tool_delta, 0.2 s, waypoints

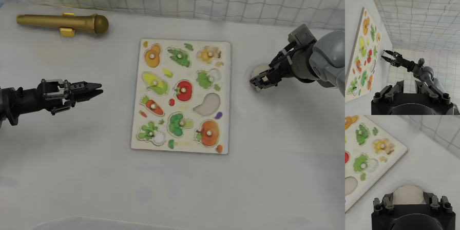R 225 1071 455, -31 91 26, 75 7 66, 66. L -160 908 351, 98 4 20, 1 -99 14, 25. Camera 1086, 0 95 31, 100 0 0

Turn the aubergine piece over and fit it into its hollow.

R510488482501501500459 L494494507500500500499
